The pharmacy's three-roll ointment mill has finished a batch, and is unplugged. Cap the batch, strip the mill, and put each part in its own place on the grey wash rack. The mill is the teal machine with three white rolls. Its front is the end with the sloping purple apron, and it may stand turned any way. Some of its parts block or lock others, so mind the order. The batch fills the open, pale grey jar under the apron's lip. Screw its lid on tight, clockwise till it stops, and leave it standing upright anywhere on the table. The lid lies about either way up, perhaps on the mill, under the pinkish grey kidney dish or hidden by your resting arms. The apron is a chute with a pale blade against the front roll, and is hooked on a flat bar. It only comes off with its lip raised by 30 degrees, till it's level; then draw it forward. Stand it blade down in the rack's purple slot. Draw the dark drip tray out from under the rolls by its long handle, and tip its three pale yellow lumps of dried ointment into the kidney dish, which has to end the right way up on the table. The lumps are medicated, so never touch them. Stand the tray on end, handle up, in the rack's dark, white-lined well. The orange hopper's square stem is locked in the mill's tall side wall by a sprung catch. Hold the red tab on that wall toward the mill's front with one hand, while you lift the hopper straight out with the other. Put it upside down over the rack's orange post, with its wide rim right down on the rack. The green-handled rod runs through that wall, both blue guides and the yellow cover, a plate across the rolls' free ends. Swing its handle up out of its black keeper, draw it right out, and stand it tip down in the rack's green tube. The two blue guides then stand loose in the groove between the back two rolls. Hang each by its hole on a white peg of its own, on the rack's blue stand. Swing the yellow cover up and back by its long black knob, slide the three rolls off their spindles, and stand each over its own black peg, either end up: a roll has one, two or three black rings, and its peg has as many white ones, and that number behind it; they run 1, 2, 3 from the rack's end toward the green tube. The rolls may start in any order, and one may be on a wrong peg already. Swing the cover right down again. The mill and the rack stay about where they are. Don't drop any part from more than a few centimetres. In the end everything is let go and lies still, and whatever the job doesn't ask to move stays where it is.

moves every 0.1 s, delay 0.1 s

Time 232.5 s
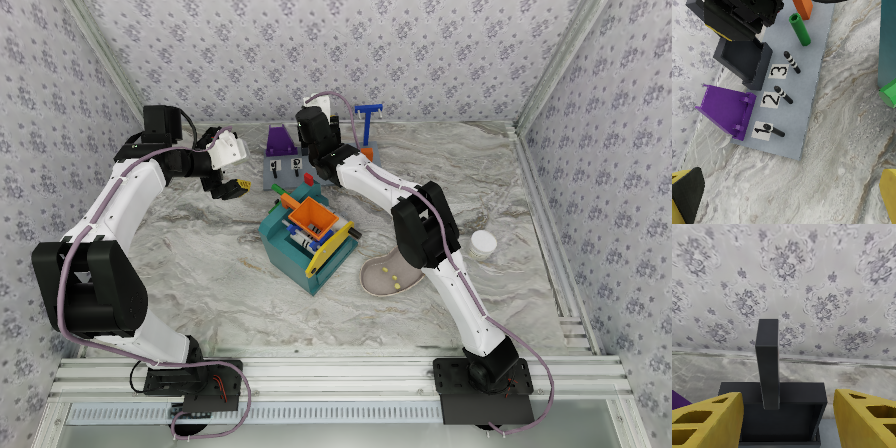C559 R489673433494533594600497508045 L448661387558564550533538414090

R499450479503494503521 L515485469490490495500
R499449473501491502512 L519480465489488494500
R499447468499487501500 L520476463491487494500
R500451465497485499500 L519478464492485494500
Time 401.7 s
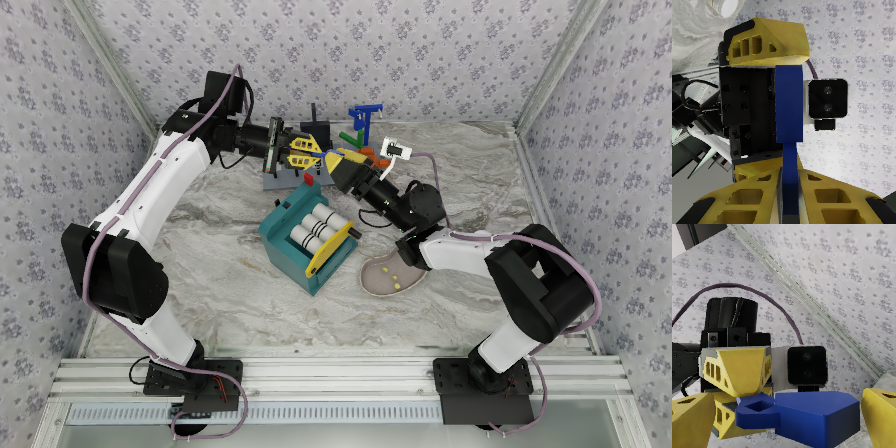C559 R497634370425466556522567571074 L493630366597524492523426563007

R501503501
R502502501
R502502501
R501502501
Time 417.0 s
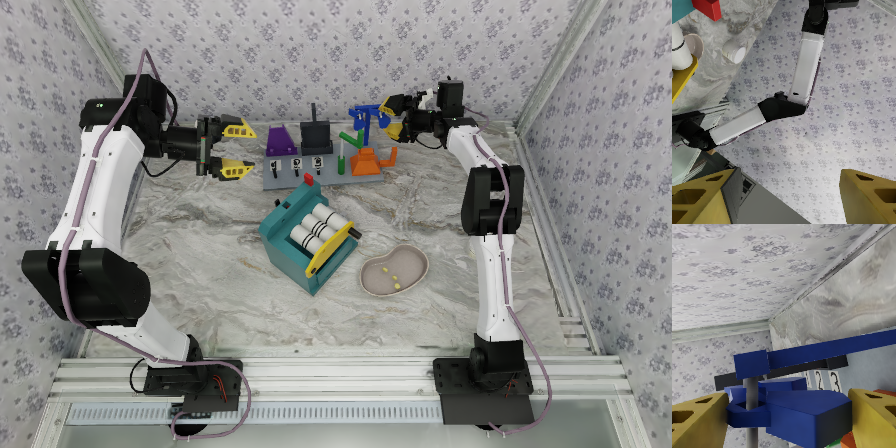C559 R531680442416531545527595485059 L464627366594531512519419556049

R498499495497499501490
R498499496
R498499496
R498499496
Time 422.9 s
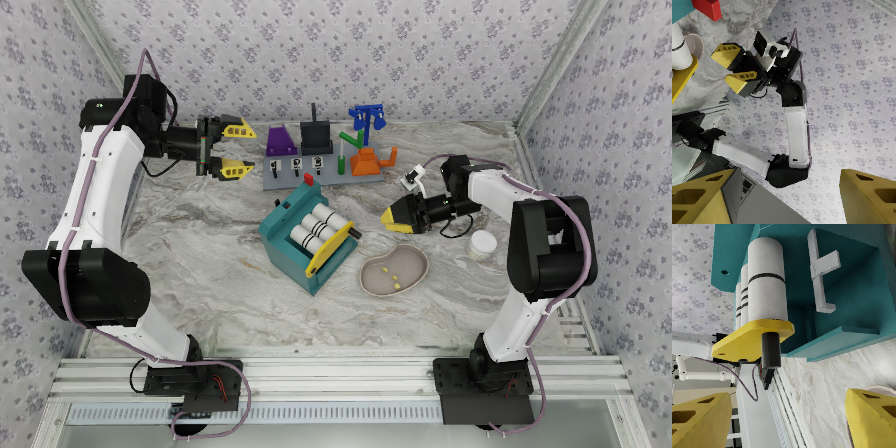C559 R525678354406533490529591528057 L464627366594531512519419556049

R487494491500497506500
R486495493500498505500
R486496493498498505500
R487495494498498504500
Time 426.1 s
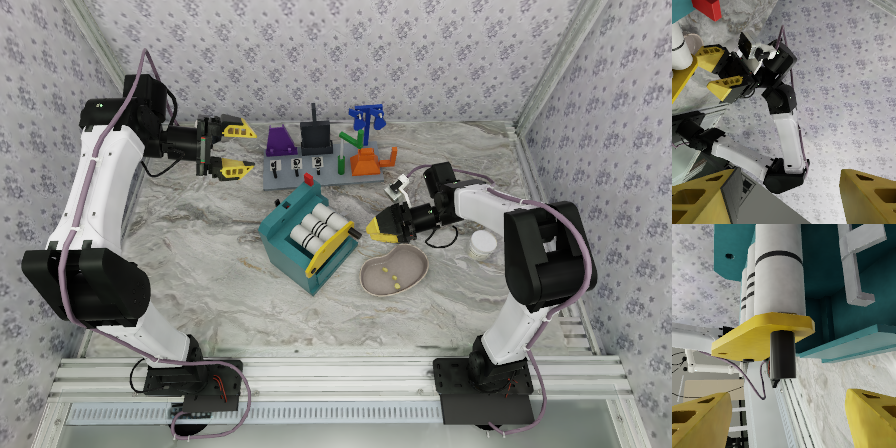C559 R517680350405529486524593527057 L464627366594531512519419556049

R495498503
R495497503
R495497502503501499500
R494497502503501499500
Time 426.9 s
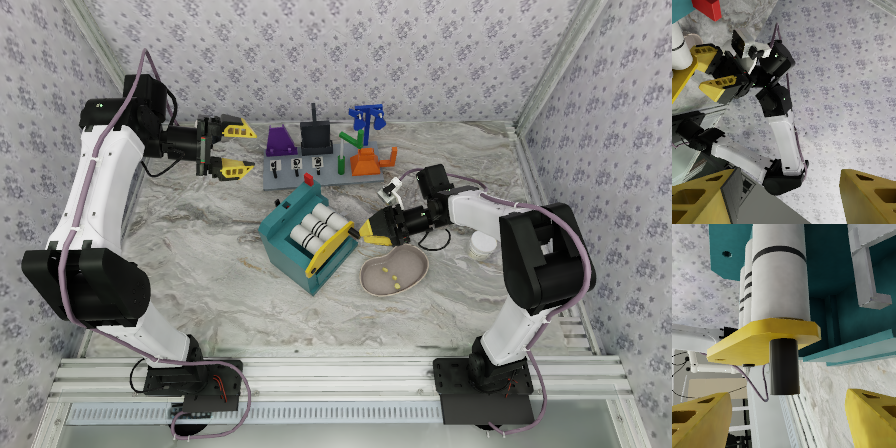C559 R513680350405528485523594526057 L464627366594531512519419556049

R494500503503501498500
R494499504504502498500
R495500504504502498500
R495499505504502498500
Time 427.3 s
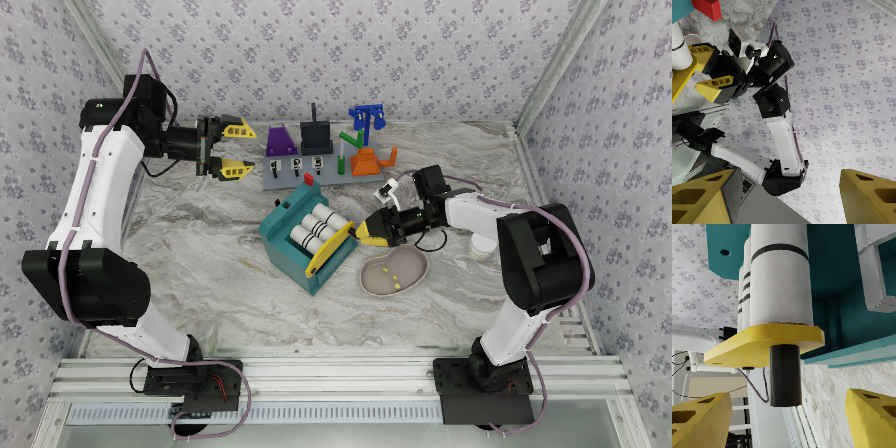C559 R511681349405528484523594526057 L464627366594531512519419556049

R494498506504502499500
R494499505504502499500
R494499505504502498500
R494499506505502498500
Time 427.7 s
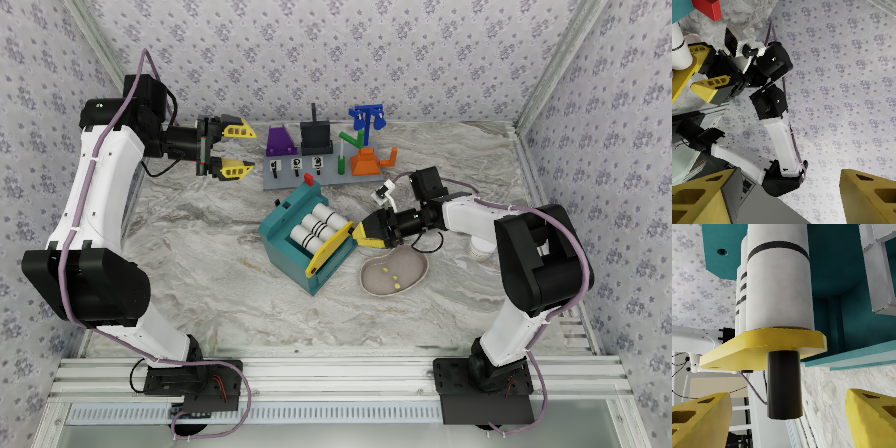C559 R510682348405528484523594525057 L464627366594531512519419556049

R496498507505502498500
R498498506505502499500
R499498506504502499500
R500498506504502499500
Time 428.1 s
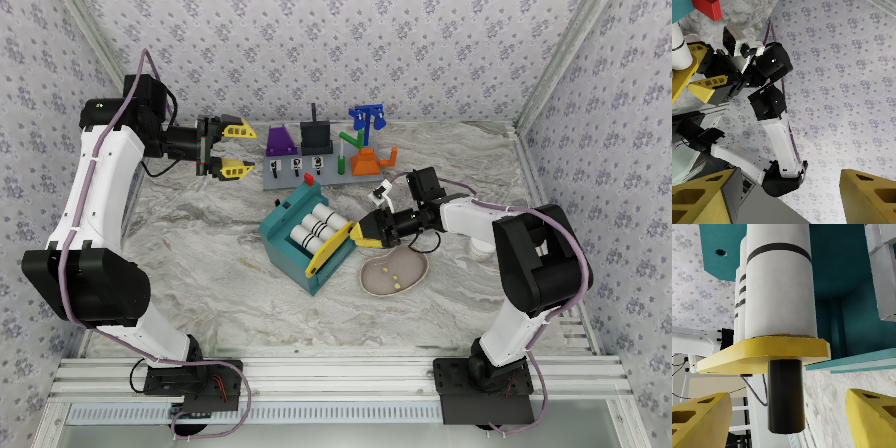C559 R509682349405528484523594526057 L464627366594531512519419556049

R500497506504502499500
R500498506504502498500
R500498505504502499500
R500498504503501499500
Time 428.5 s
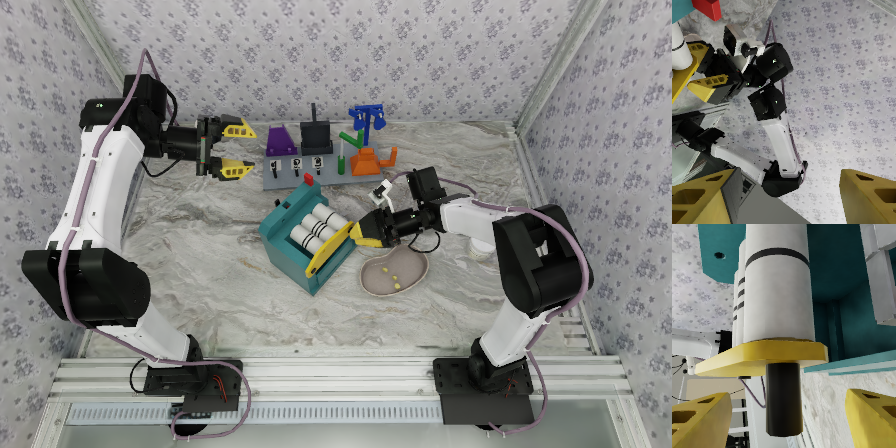C559 R509682349405529485525593527057 L464627366594531512519419556049

R500498502
hold
R500499501501500500495
R500499500501500500495
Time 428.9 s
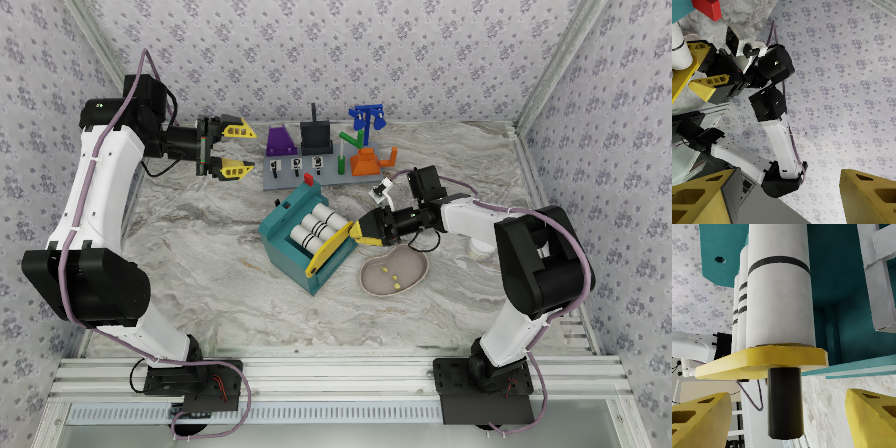C559 R509682350406530486525593528056 L464627366594531512519419556049

R500499500501500500492
R500499500500500500492
R500500500500500500492
R500500500500500500492
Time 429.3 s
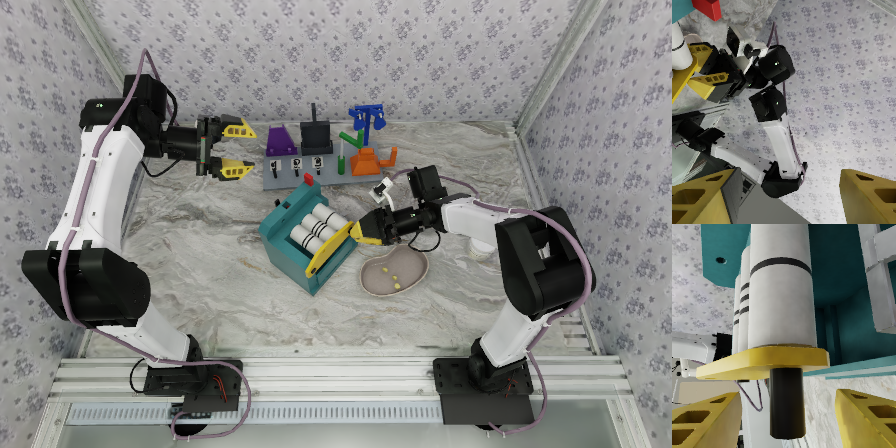C559 R509681350406530487525592529045 L464627366594531512519419556049

R500500500500500500492
R500500500500500500492
R500500500500500500492
R500500500500500500492
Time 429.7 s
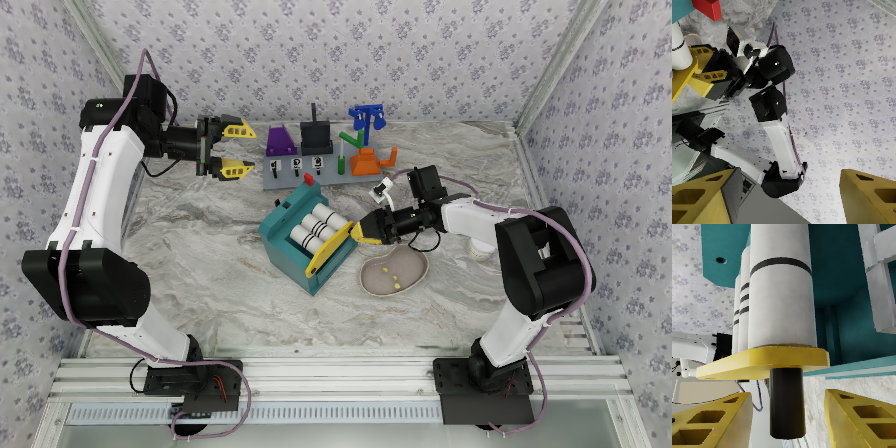C559 R509681350406530487525592529032 L464627366594531512519419556049

R500500500500500500492
R500500500500500500492
R500500500500500500492
R500500500500500500492
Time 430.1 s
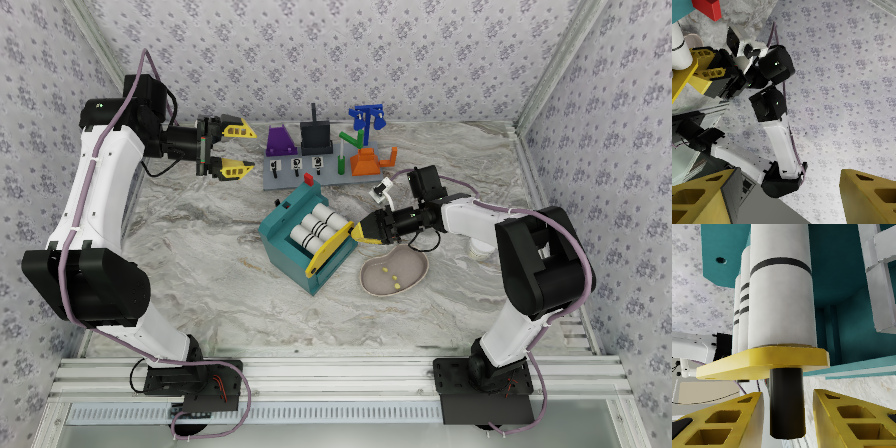C559 R509681350406530487525592529021 L464627366594531512519419556049

R500500500500500500492
R500500500500500500493
R500500500500500500493
R500500500500500500495
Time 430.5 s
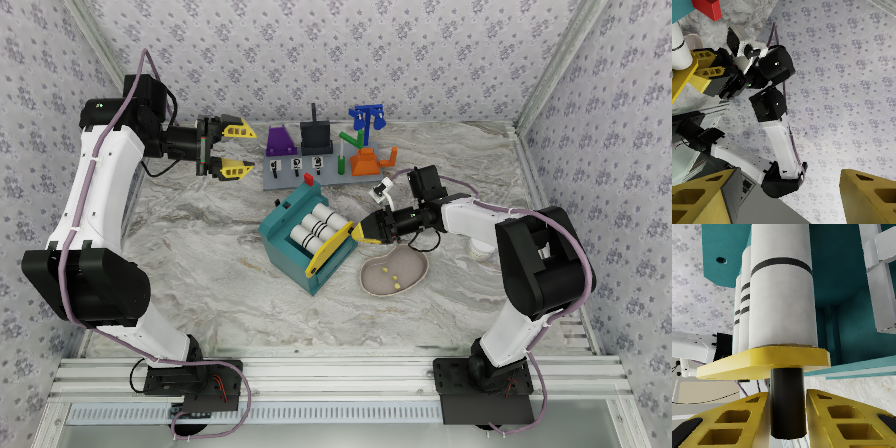C559 R509681350406530487525592529017 L464627366594531512519419556049

R500500500500500500495
R500500500500500500506
hold
hold
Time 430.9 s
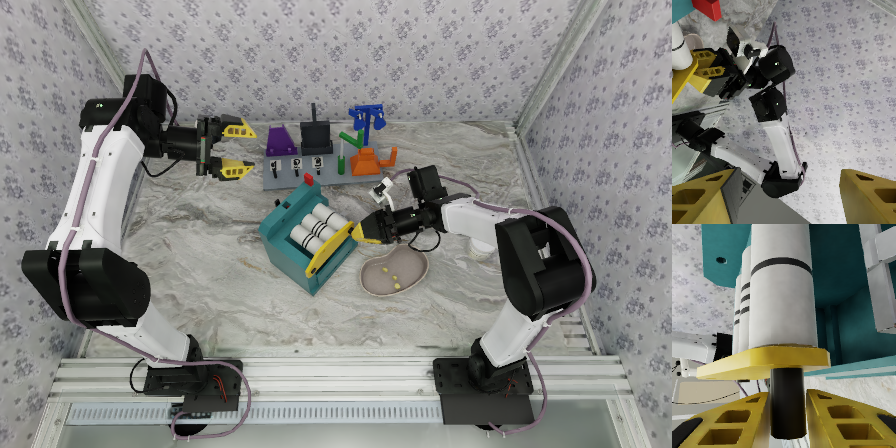C559 R509681350406530487525592529017 L464627366594531512519419556049

hold
R499493499504500497500
R499486499509500493500
R498478498513500490500
R497474498515500488500
R496473496515499487500
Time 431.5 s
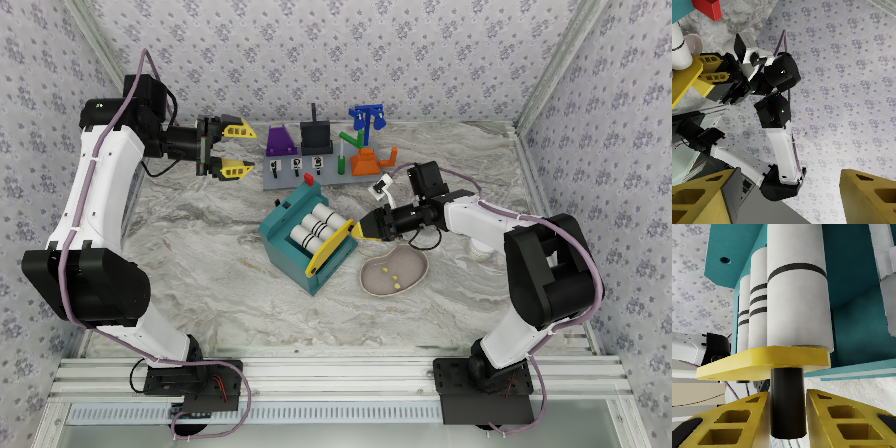C559 R508678350408538490532587537017 L464627366594531512519419556049

R495472494514499488500
R494472492514499488500
R492472491513500488500
R491472489513500489500
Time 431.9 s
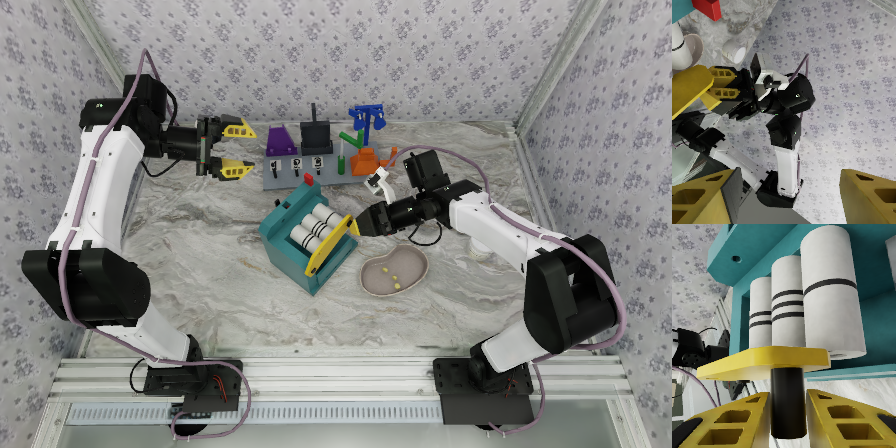C559 R507670349415553499545572553017 L464627366594531512519419556049

R490471488513500489500
R488472486512500489500
R487473485511500490500
R486473483511500490500
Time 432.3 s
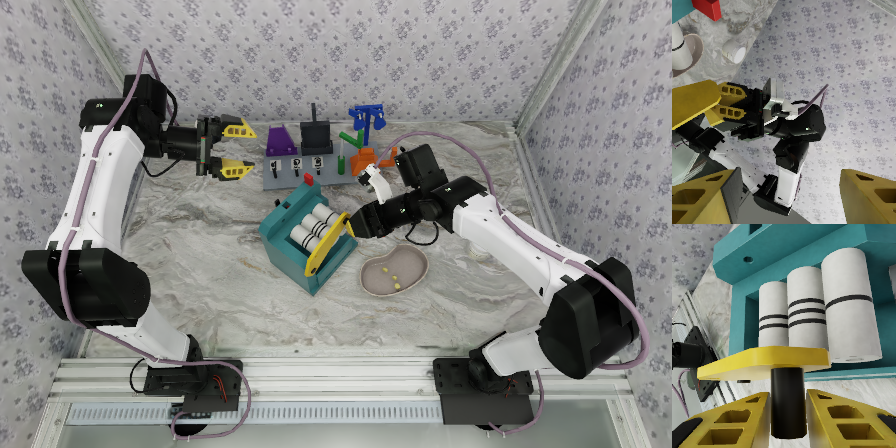C559 R506665346423564509554556563017 L464627366594531512519419556049

R485474482511500491500
R483476480511500491500
R482477479510499492500
R481479478510500492500
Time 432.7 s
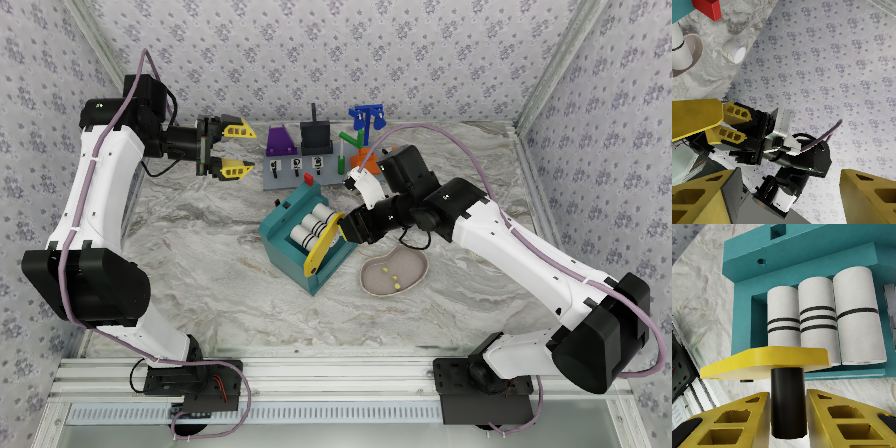C559 R503659343433572520560537571017 L464627366594531512519419556049

R481481478510500492500
R480484477510500492500
R480487477510501491500
R480489477510501491500
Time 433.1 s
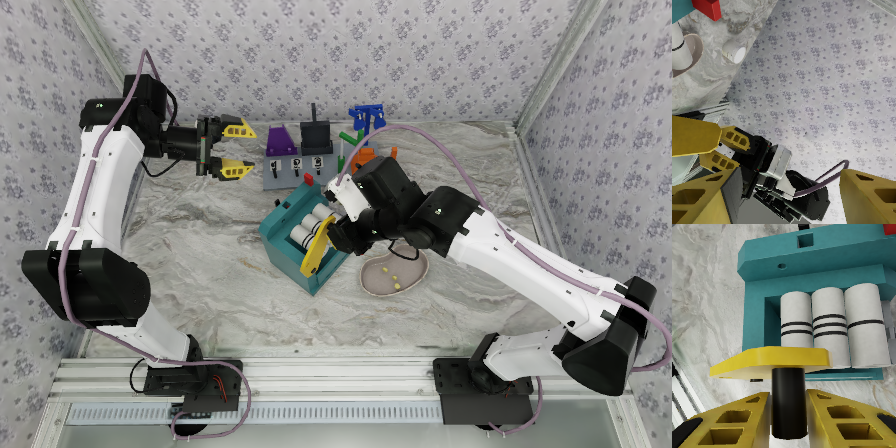C559 R498654337442576531563517576016 L464627366594531512519419556049

R481491478511501490500
R483495481511502489500
R483497482512502489500
R488498487507502492500
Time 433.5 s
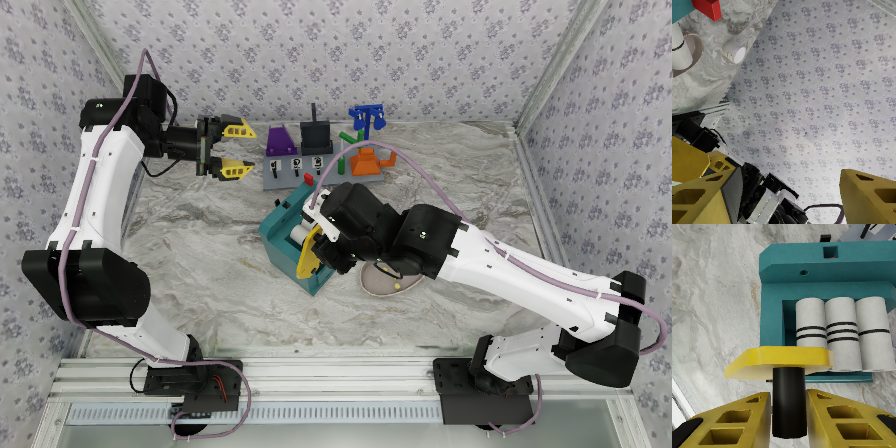C559 R492651329451576543563497578016 L464627366594531512519419556049

R489499489507502492500
R490500490507502492500
R489501489508502492500
R491501492505502495500
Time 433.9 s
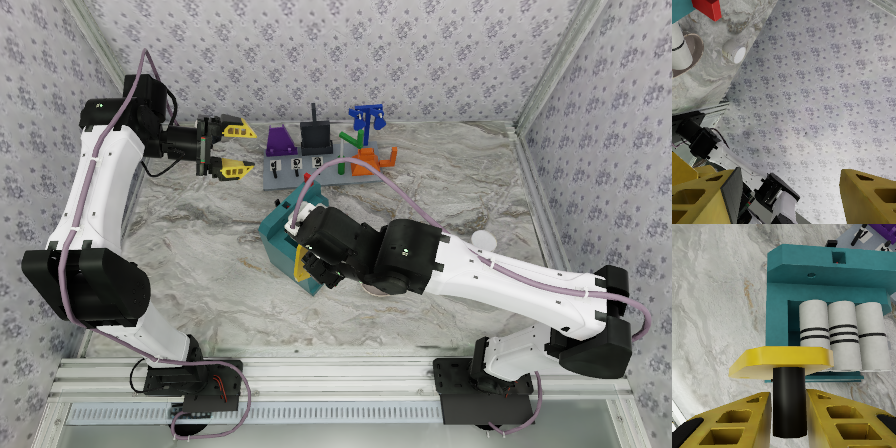C559 R489651326458576550563485576016 L464627366594531512519419556049

R492501493504502495500
R493501494504501495500
R491501492505501495500
R491502492505501495500
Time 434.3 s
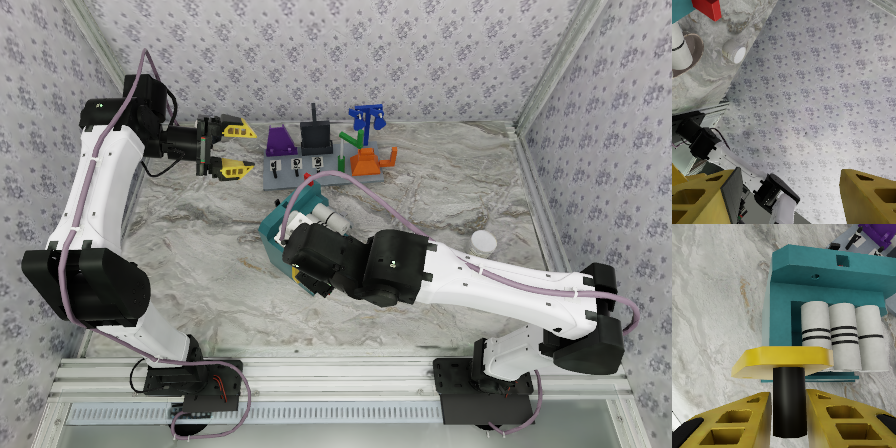C559 R487652324461575554562479576016 L464627366594531512519419556049

R491502491505501495500
R492501493504501495500
R494501495503501496500
R495500497
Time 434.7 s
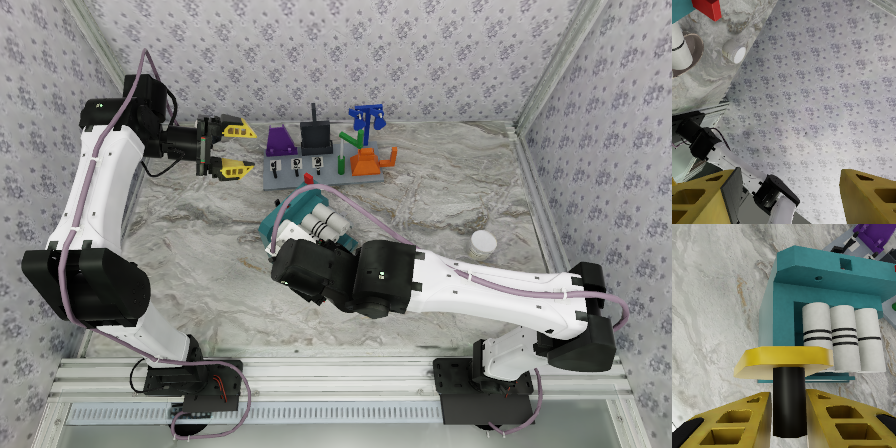C559 R486652322464574557561473574016 L464627366594531512519419556049

R496500498
R496500498
R496500498
R497500499
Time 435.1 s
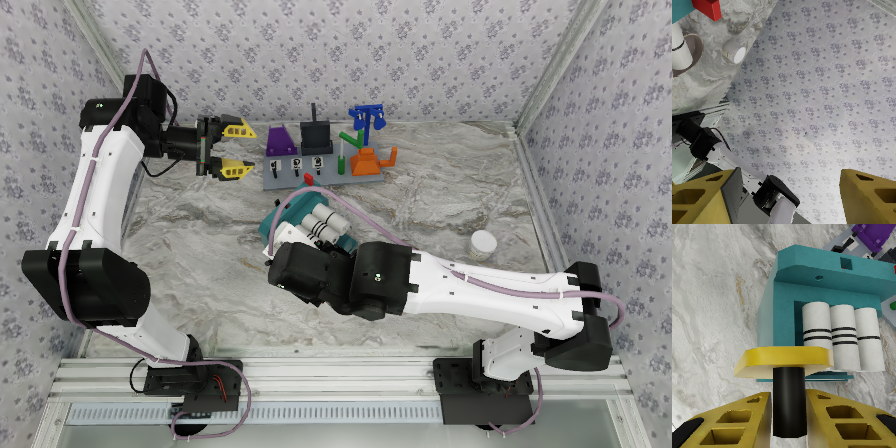C559 R485652322465574557561471574016 L464627366594531512519419556049

R497500499
R498499500
R498499500
hold
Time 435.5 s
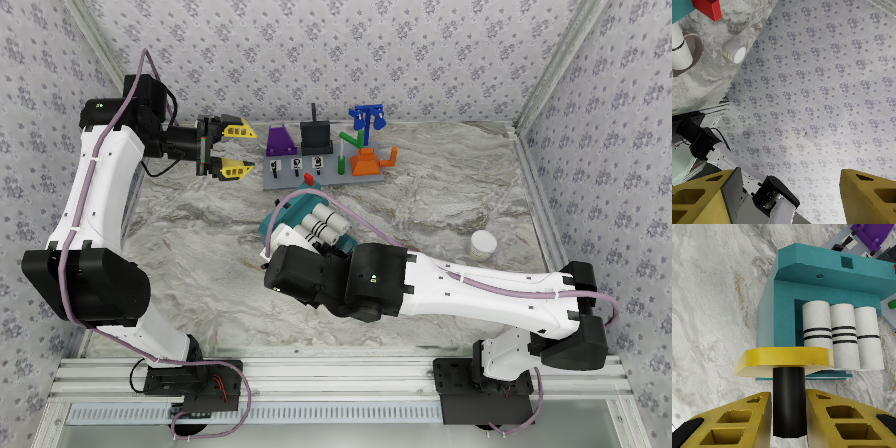C559 R485652321466574558561471574016 L464627366594531512519419556049

R498499500
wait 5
R498499500500500501540
R498499501500500501540
R500501502500501501524
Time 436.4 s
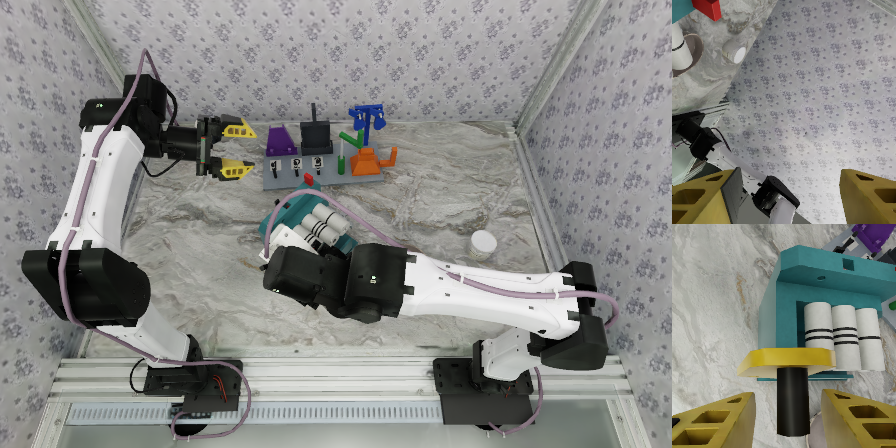C559 R484651320464574557560471574054 L464627366594531512519419556049

R502504504
R503504504
R503505504
R503505503
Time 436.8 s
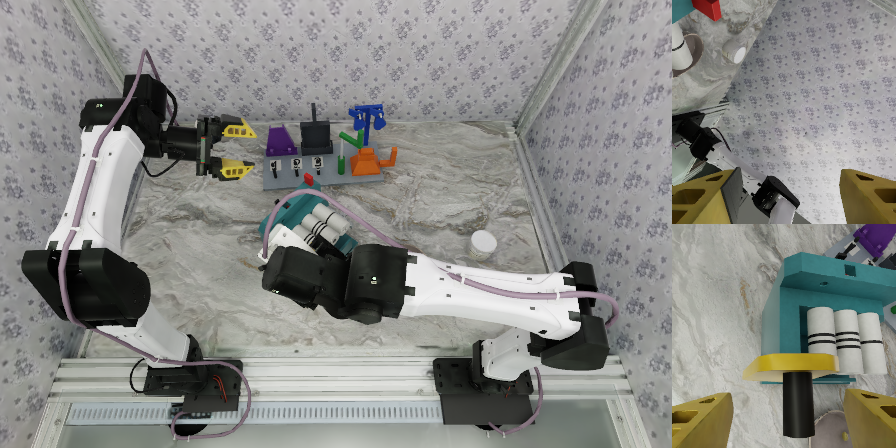C559 R484651320464573558560472574056 L464627366594531512519419556049

R509493493
R515482483
R520478480499501500500
R522474480499502502500
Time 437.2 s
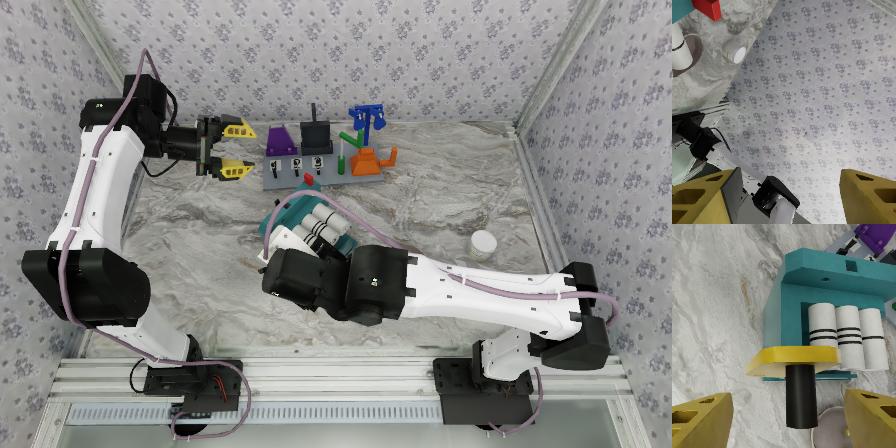C559 R484650317463574556560473575056 L464627366594531512519419556049

R528481486497505507500
R531487490496507513500
R532494492495509518500
R528501493494509522500
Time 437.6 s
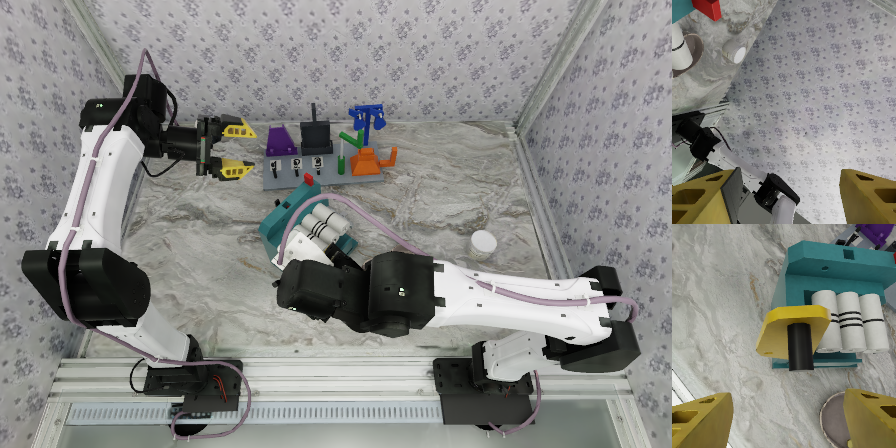C559 R490647314461573555565480573056 L464627366594531512519419556049

R518502495493510525500
R512502498493511527500
R508501500492511529500
R506501502492511530500
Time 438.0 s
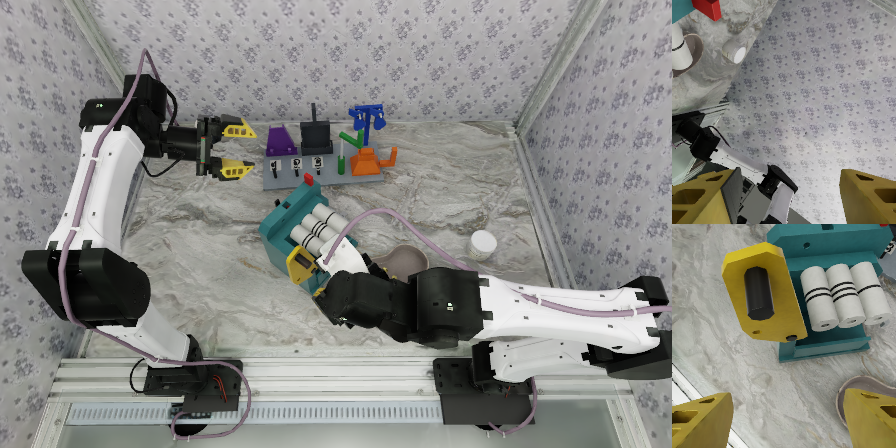C559 R499652312452567556576500565056 L464627366594531512519419556049

R504501504493512530500
R503500506493512531500
R502500508493513531500
R502500510493513531500
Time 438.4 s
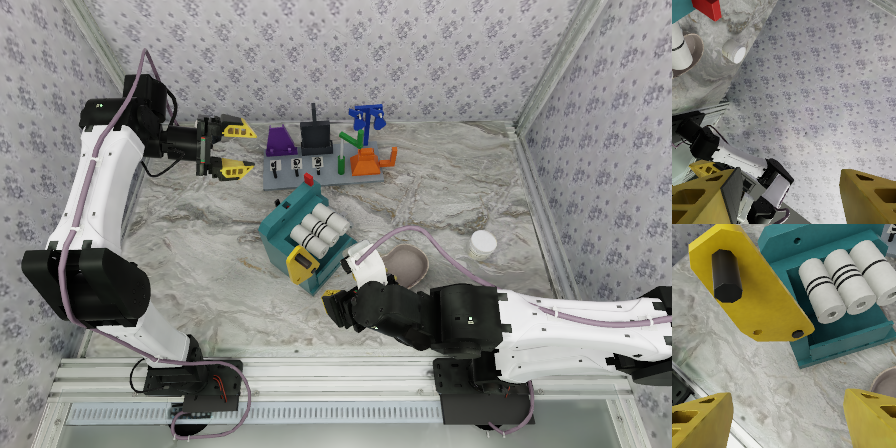C559 R501657312443560557579520558056 L464627366594531512519419556049

R500498511493513531500
R500498512493514531500
R499498513493514531500
R499497513493514532500
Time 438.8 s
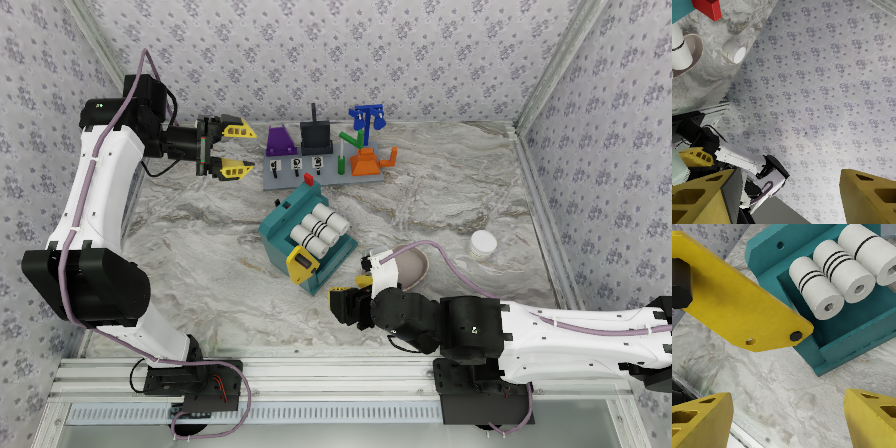C559 R503663315437549560577546544056 L464627366594531512519419556049

R500497514494515532500
R500495514494515532500
R499495515494515532500
R499494515493515533500
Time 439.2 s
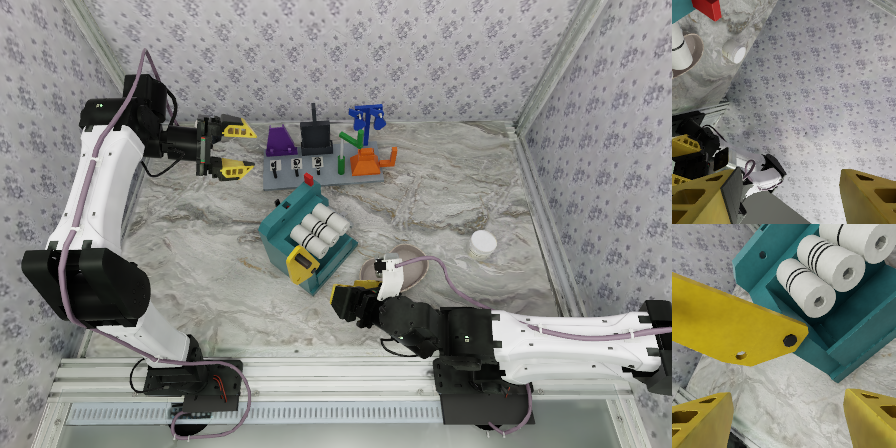C559 R503668317434540564570564532056 L464627366594531512519419556049

R499496515493515532500
R498499515492515531500
R498499514492514531500
R498499513492514532500
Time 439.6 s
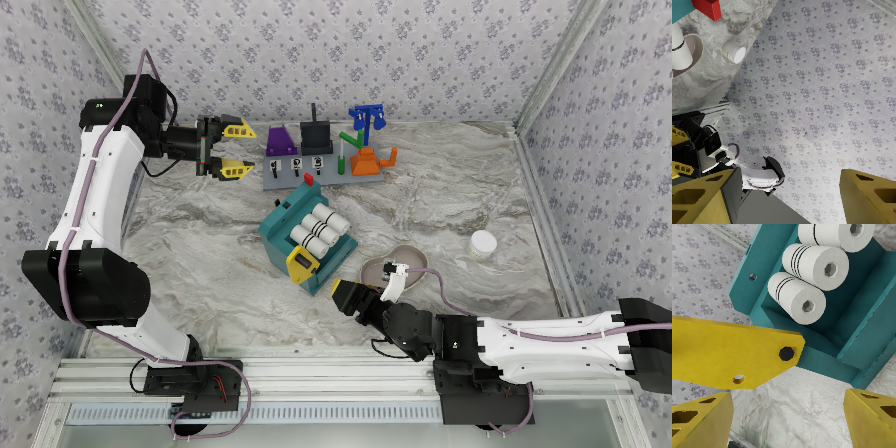C559 R502673320434529570555581518056 L464627366594531512519419556049

R499497513492514533500
R499496513492514533500
R499494512492514534500
R500494512492514534500
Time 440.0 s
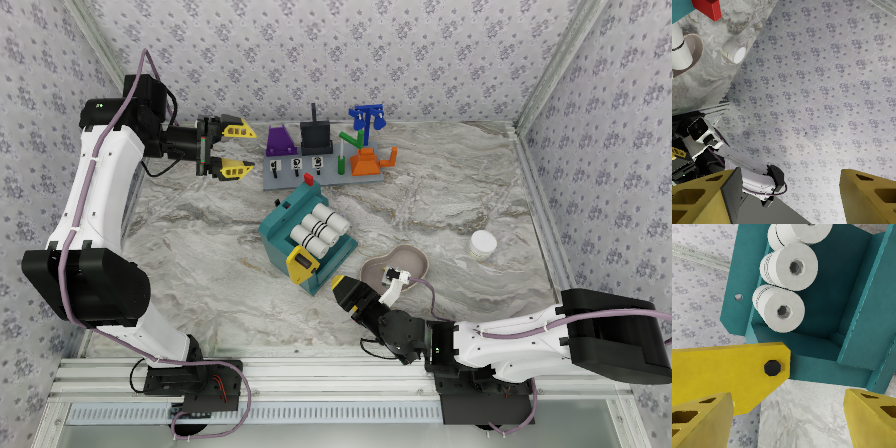C559 R501679323438521575537593504056 L464627366594531512519419556049

R500494512493514533500
R501494513493514533500
R500492515494513529500
R499489515495511525500
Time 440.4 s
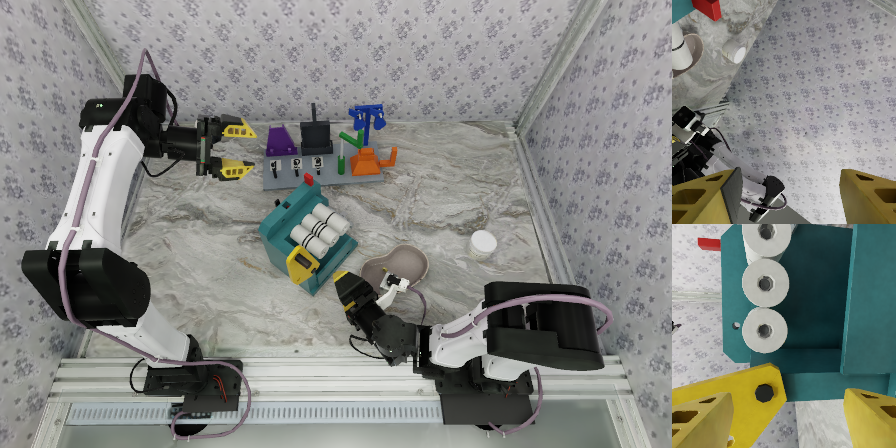C559 R500684326445513582511599492056 L464627366594531512519419556049

R497486514497509521500
R495486514499506516500
R495489513500504510500
R494491511501503506500
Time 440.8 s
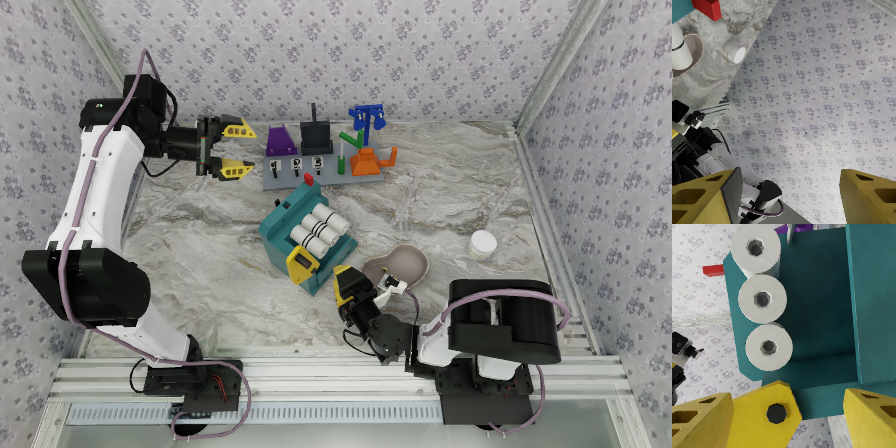C559 R499682330448507585496599489056 L464627366594531512519419556049

R492492510501501504500
R491495509
R492496508
R493497504
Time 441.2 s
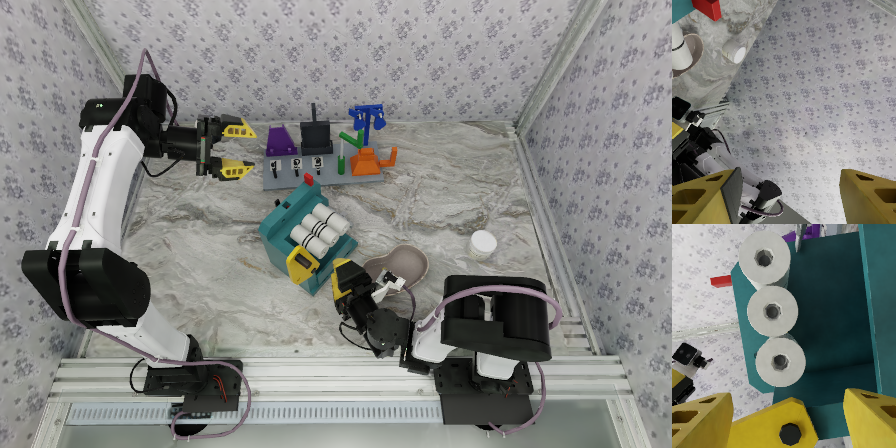C559 R498681332450506587493599489056 L464627366594531512519419556049

R494497502
R495498501
R495499501
R495498501
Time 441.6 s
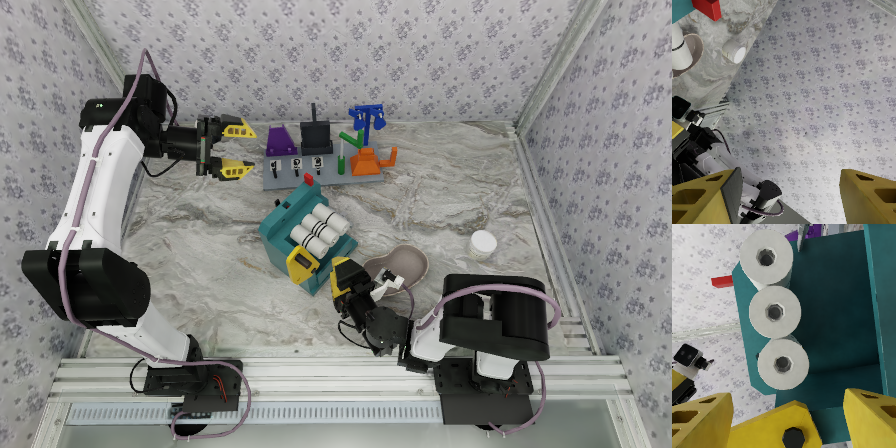C559 R497681333450505586492599489056 L464627366594531512519419556049

R496499501
R498499501
hold
hold
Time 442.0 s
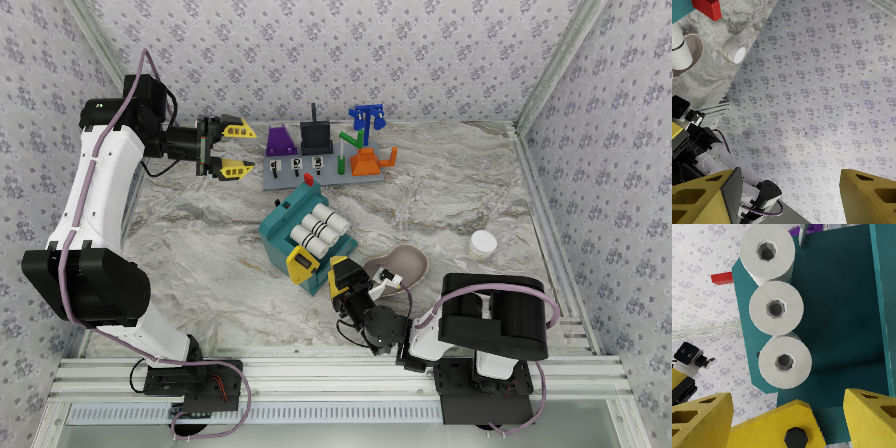C559 R497680333449505586492599489056 L464627366594531512519419556049

hold
hold
R497500505
R493500510
R491500514
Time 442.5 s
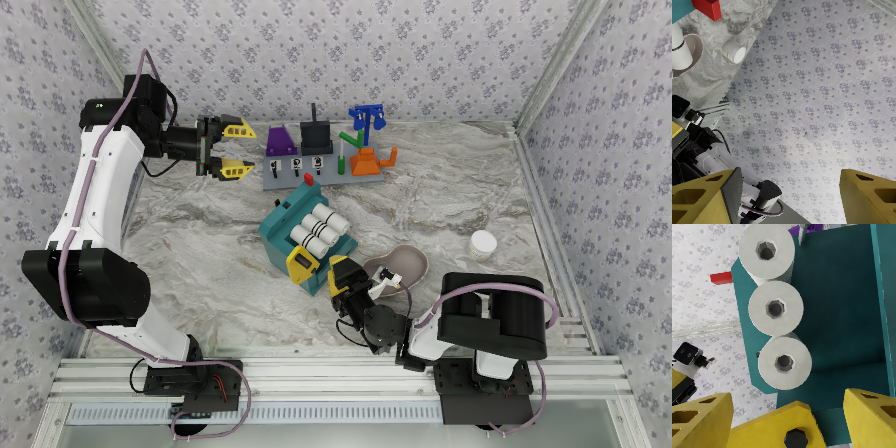C559 R496680334449505586491599489056 L464627366594531512519419556049

R490501514
R493502508
R494504507
R494505506500499497500
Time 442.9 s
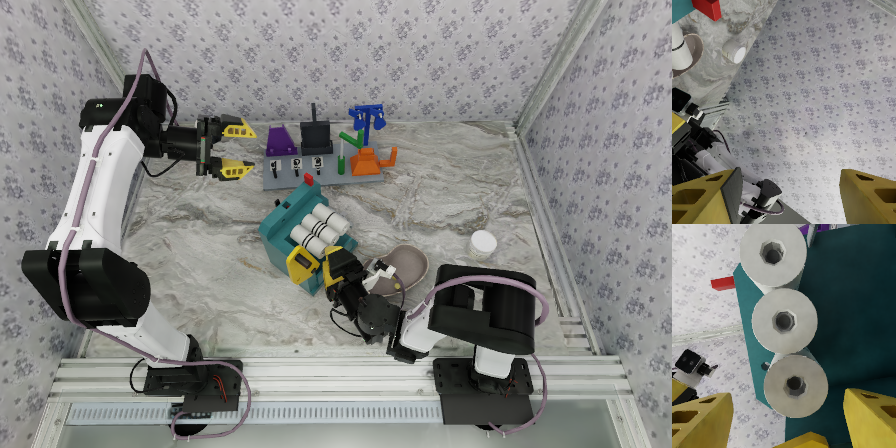C559 R493679339450503586489599490056 L464627366594531512519419556049

R494506508500499497500
R495505505500499497500
R496504504500499497500
R495503504
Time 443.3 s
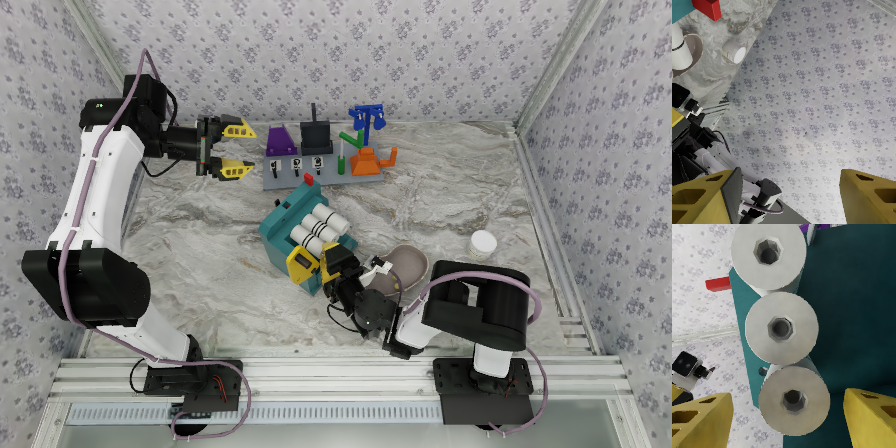C559 R492680341450503586489599490056 L464627366594531512519419556049

R495504506
R495506507500500497500
R497507504500499496500
R498507502500499496500
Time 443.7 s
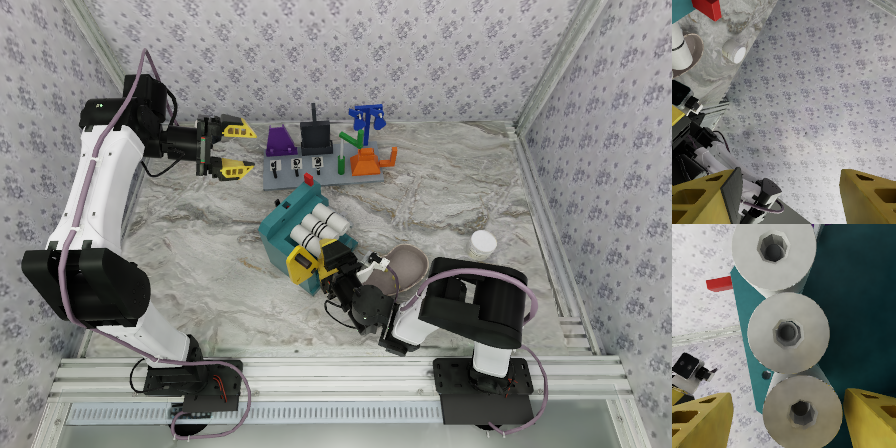C559 R491680343450503586489599491056 L464627366594531512519419556049

R499504500500499497500
R500504500
R500504499
R500504500
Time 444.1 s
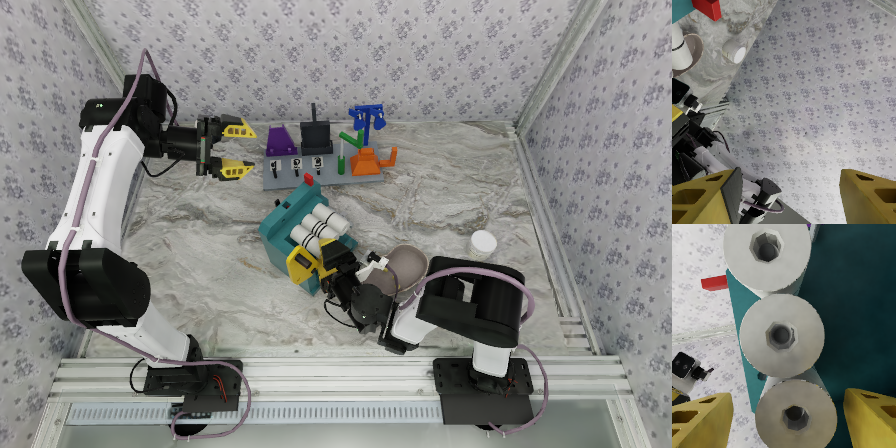C559 R490680343449503586489599491056 L464627366594531512519419556049

R500504500
R500504500
R500503500
R500502500
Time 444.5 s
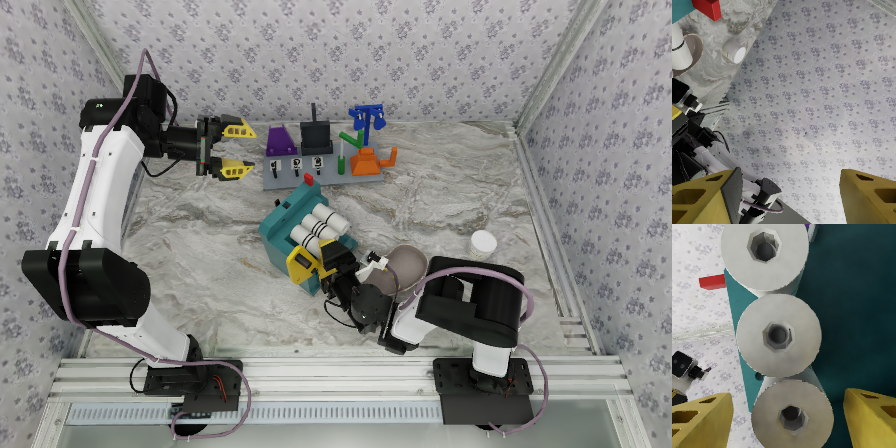C559 R490680343449503586491599491056 L464627366594531512519419556049

hold
hold
hold
hold
